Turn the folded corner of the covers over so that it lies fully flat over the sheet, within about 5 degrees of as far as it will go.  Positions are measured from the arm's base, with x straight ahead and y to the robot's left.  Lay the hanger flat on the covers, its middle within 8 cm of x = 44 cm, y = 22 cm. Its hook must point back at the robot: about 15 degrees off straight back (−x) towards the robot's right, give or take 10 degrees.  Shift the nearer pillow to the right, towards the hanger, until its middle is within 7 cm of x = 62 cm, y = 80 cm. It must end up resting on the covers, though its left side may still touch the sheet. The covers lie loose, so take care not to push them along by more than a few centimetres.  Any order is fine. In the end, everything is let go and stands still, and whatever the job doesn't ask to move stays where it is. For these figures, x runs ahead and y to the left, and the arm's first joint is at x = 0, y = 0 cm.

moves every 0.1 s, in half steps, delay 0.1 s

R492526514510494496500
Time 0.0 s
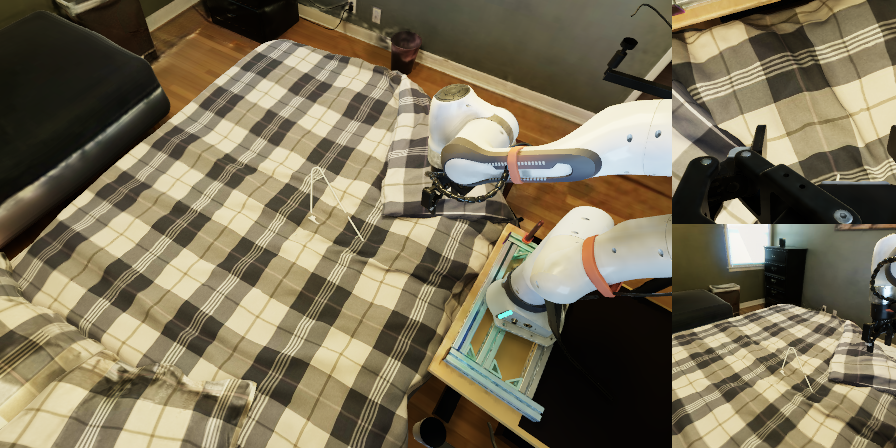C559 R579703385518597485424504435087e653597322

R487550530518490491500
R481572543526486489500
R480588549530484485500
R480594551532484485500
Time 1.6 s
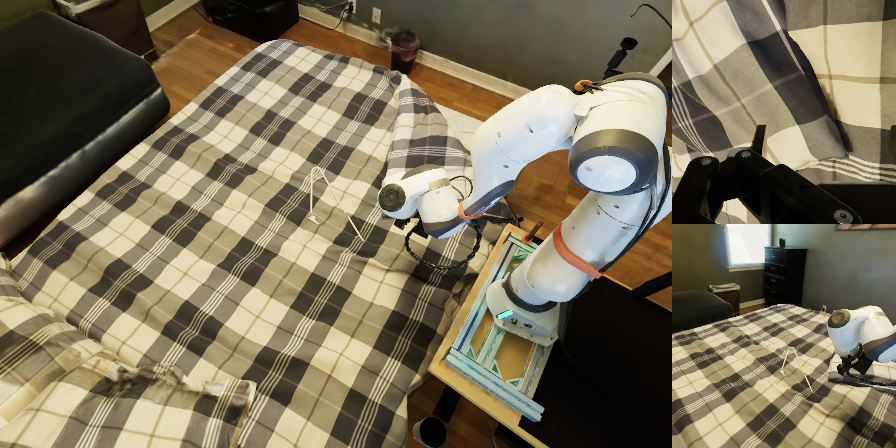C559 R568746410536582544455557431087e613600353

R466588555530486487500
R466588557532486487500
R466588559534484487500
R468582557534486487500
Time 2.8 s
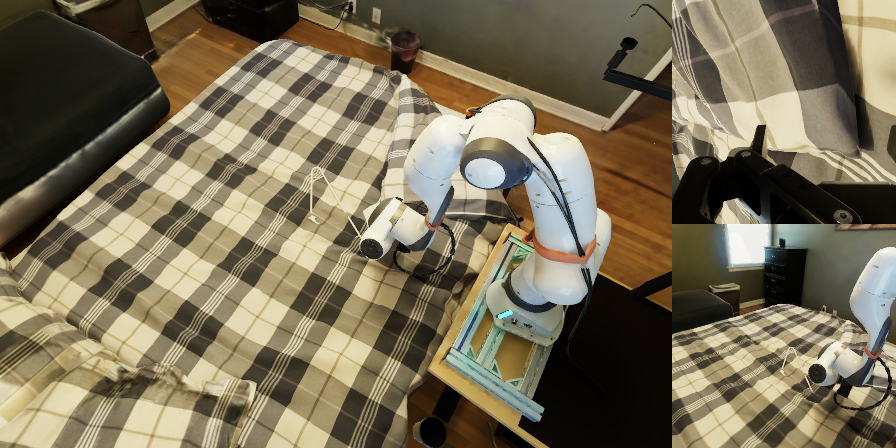C559 R560773425536560572476580445087e582625371

R491512522514496498500
R491512522514494500500
R491510522514496500500
R493506518510496500500
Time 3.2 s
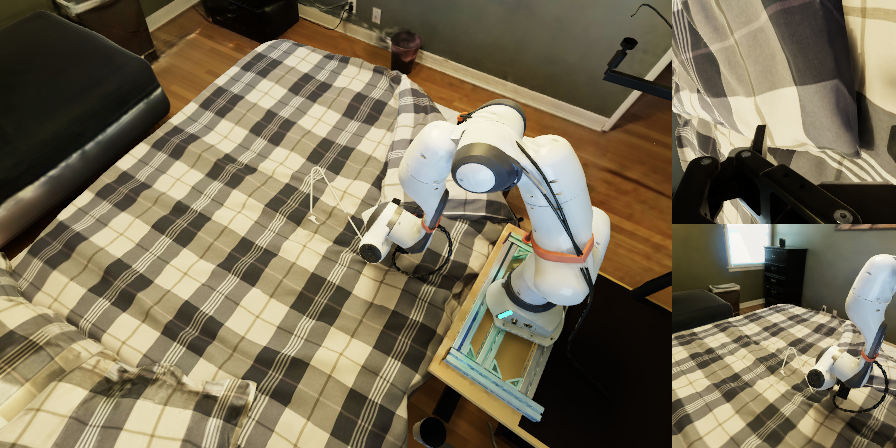C559 R559776427535556575479583448087e580628372

R494502514508498500500
R494496512508498502500
R496494512508498502500
R496492510508498502500
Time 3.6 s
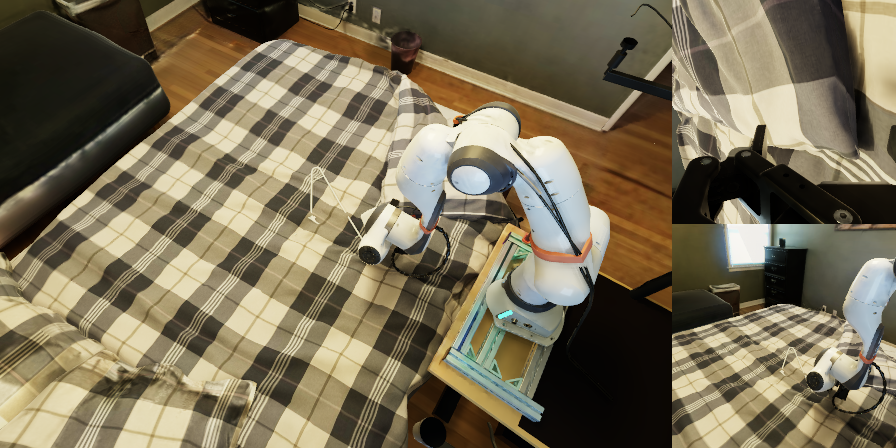C559 R558777427535555576479583449087e578630372

R498492510508498500500
R498494508
R498498504
hold
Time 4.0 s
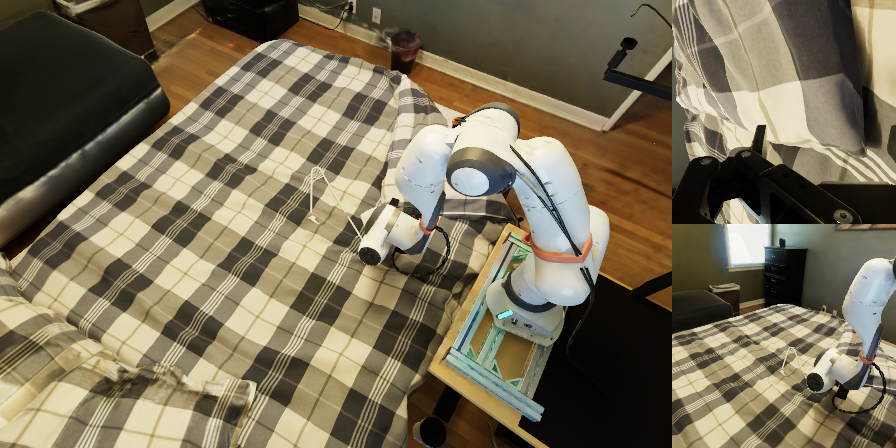C559 R558777428535553577480585451087e578631372

hold
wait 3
R500520512
R501540524
R501550534
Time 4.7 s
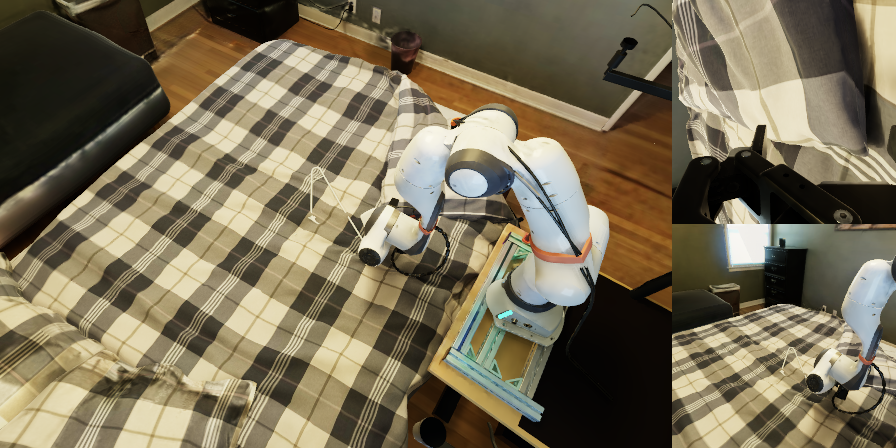C559 R558777429534552578480585452087e577632372

R501556536
R499548540
R497536540494500502500
R497524544494500504500
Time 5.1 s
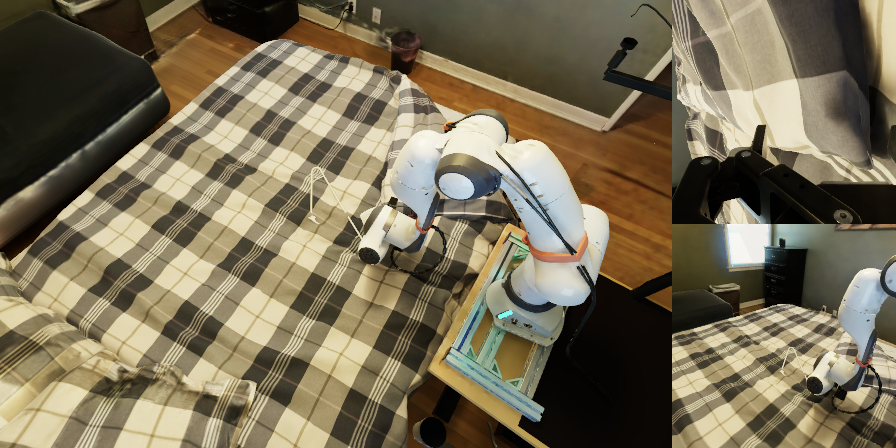C559 R558783435535550579481587454087e575637374

R498514548492502504500
R500508548492502504500
R500506548492500502500
R503496542490500500500
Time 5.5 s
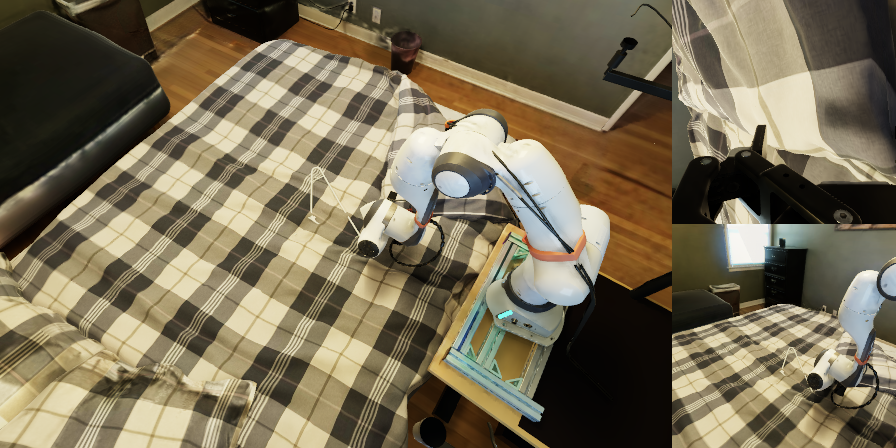C559 R558783442534550580479587455087e575639377

R507486536490500498500
R517456523490502498500
R529424515492502498500
R542384511492506498500
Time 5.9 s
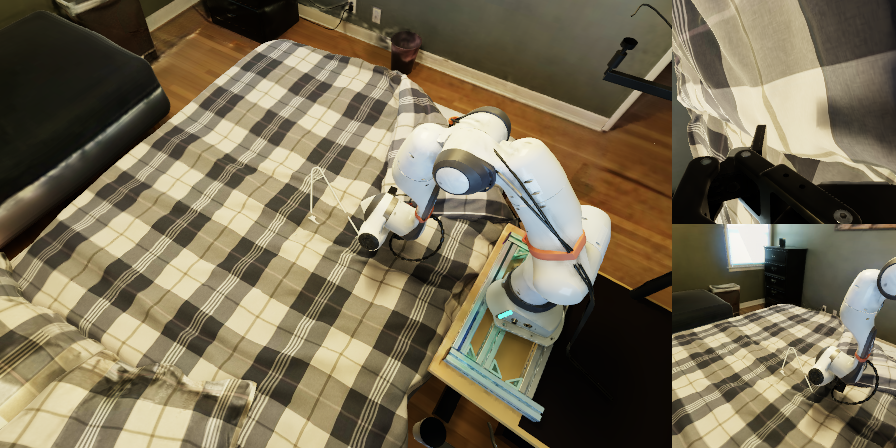C559 R559782446535551579478586454088e577638378

R558350506492508498500
R556372500492508498500
R564362498492512498500
R572356496490516498500
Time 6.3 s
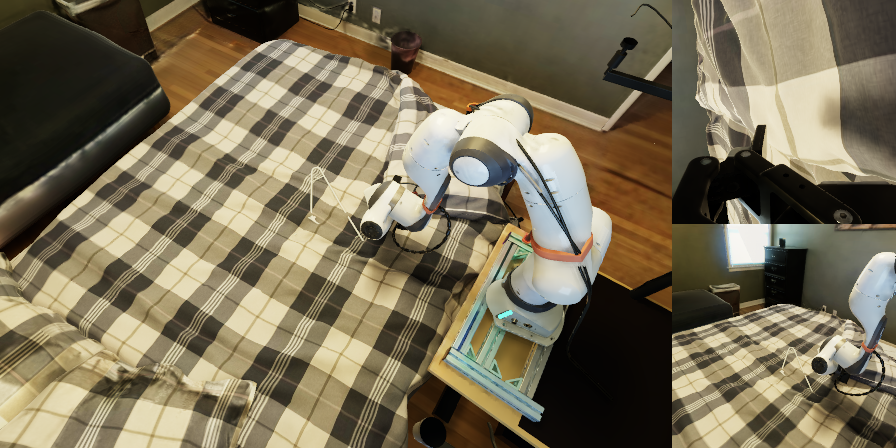C559 R561768449535550579477586455088e583627376

R582346499490520496500
R570378498490516496500
R574374500490516498500
R584370503492518498500
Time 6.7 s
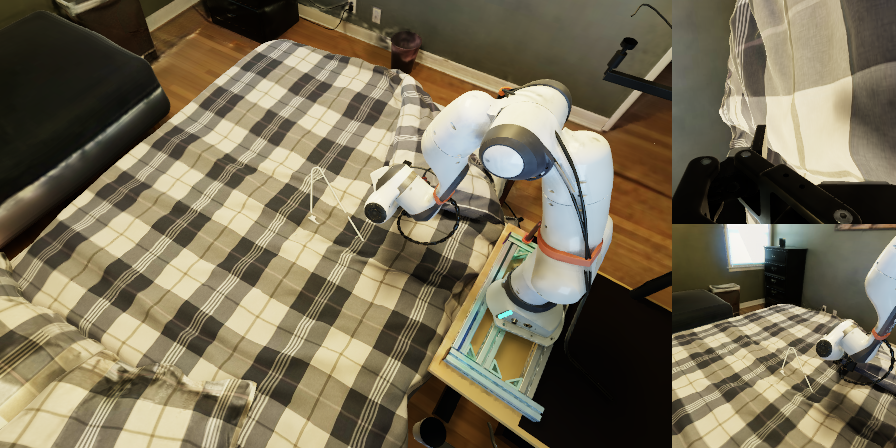C559 R568751451541551576474586457088e593615370

R596360509492522496500
R611350516494524496500
R592382513494518496500
R599384517496520496500
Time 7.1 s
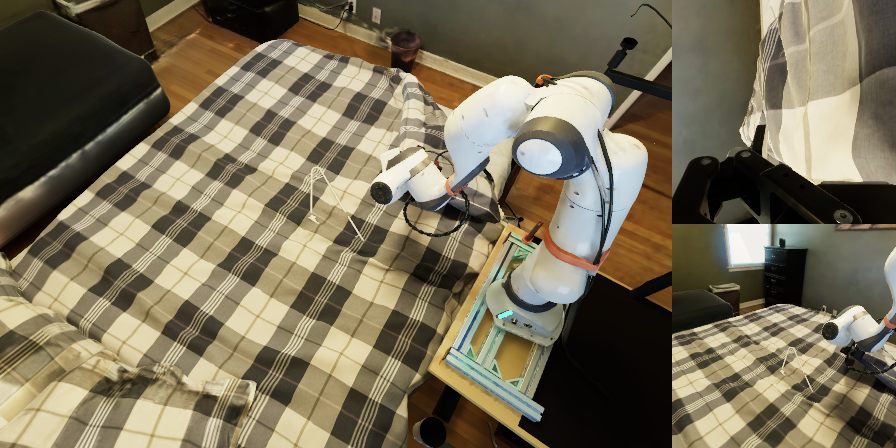C559 R577735453548551571470586459088e604606364

R607388521496522496500
R621382530496524496500
R637384538496526496500
R643390537494526498500
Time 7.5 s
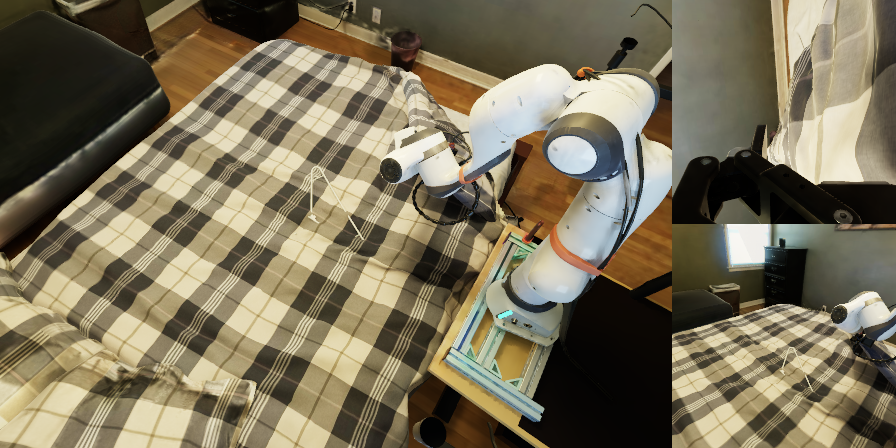C559 R589720458555549567467587463088e614601359

R633412532492522498500
R617430526492518498500
R605444521492516498500
R574464510492512498500
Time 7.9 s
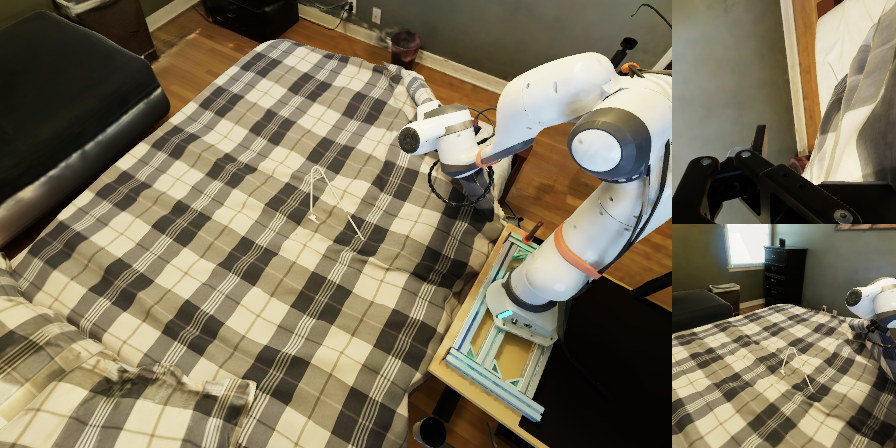C559 R607707466563549561463587468088e622598355

R573470516492512498500
R575472524492512498500
R585470535494514500500
R571474530494510500500
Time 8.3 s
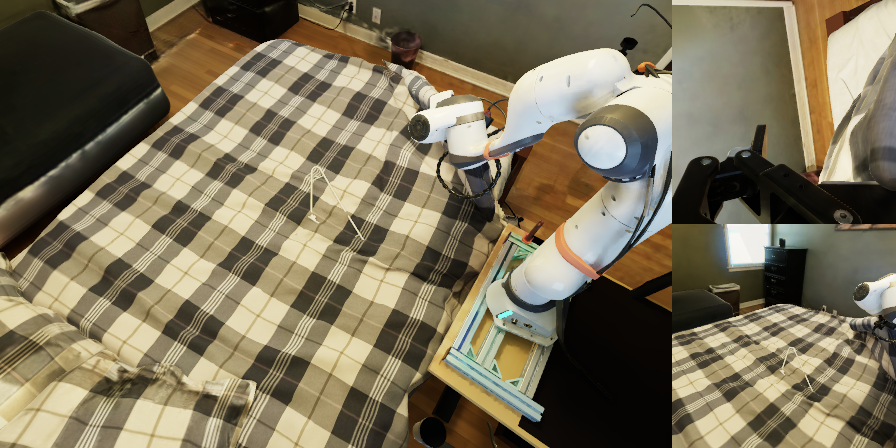C559 R617703470567548557462588470088e625597355

R571480536494510500500
R569486544492508500500
R576488554492510502500
R560494548492506502500
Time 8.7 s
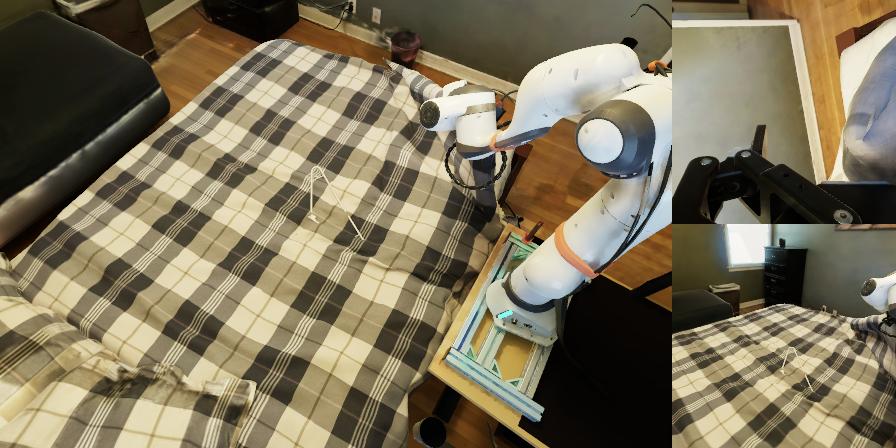C559 R628700474571548552460588473088e626597356

R560502556494506502500
R560508560494506502500
R566510570494508502500
R554510560494504500500
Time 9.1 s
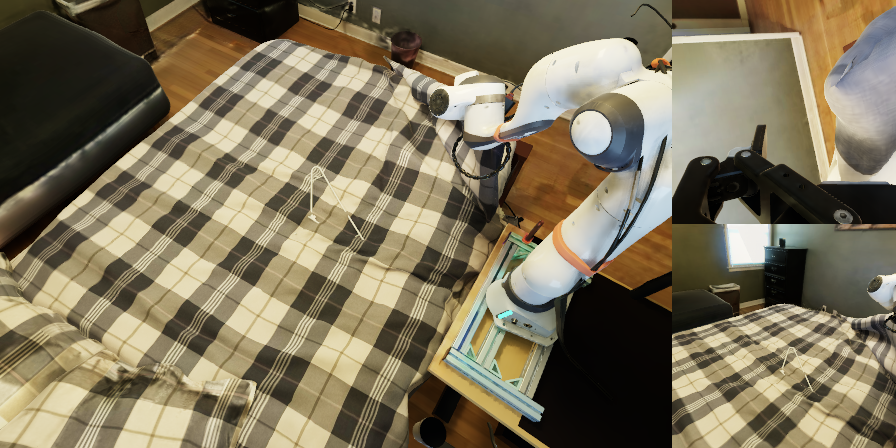C559 R637699480574548548458588476088e626598360

R556516562492506502500
R558522564492506502500
R564526572494508502500
R552524560494506502500
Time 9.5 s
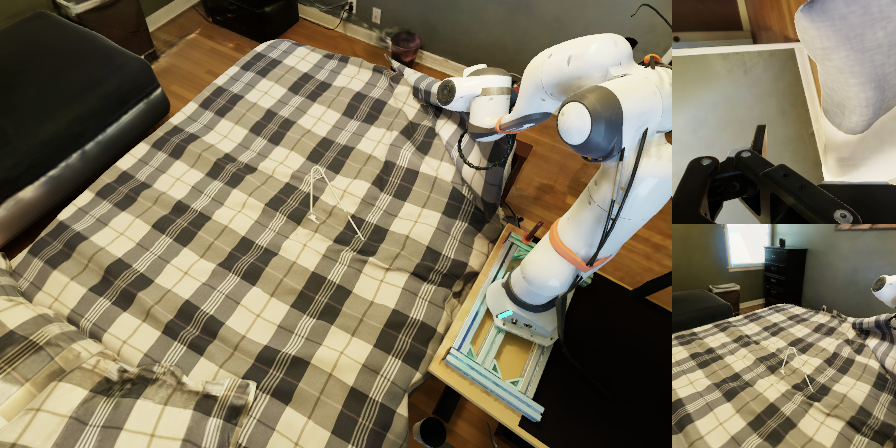C559 R646700488576548544458588478088e625601366

R552530562492506504500
R552536564492506506500
R560542568490508508500
R548538556490506508500
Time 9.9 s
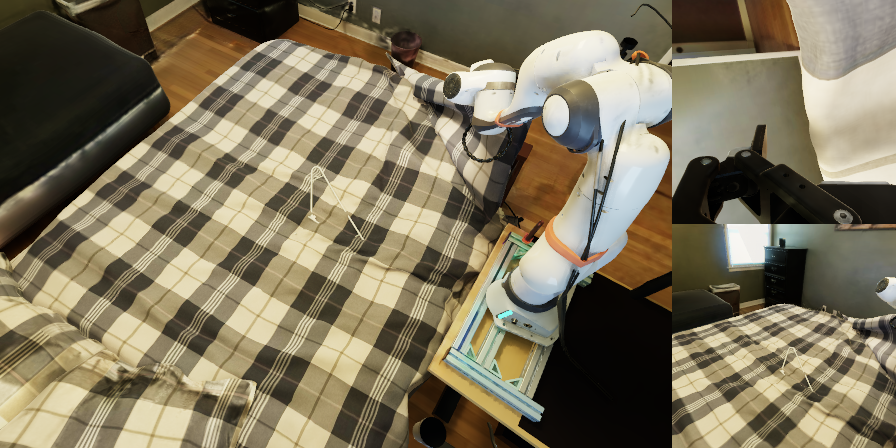C559 R654703495578547540457588480088e623604373

R548544558490506508500
R548550560492506508500
R552556566492508510500
R542548555492506508500
